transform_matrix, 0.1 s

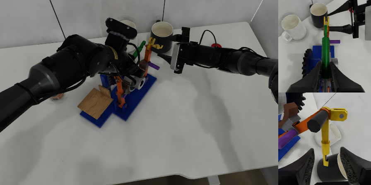R 518 -106 126, 59 73 -34, 66 -18 73, 47. L 404 12 203, 50 -37 -78, -61 -79 -2, 14. Camera 24 15 687, 50 -4 -86, -8 -100 0
right matrix: -0.472 0.658 0.586 0.518 0.655 -0.183 0.733 -0.106 0.590 0.730 -0.345 0.126; gripper: 0.047
left matrix: 0.611 -0.610 0.504 0.404 -0.486 -0.792 -0.369 0.012 0.624 -0.020 -0.781 0.203; gripper: 0.014

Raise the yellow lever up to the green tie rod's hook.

right matrix: -0.469 0.663 0.584 0.522 0.647 -0.193 0.738 -0.096 0.602 0.723 -0.338 0.123; gripper: 0.046
left matrix: 0.610 -0.611 0.505 0.404 -0.487 -0.792 -0.370 0.012 0.626 -0.020 -0.780 0.203; gripper: 0.000
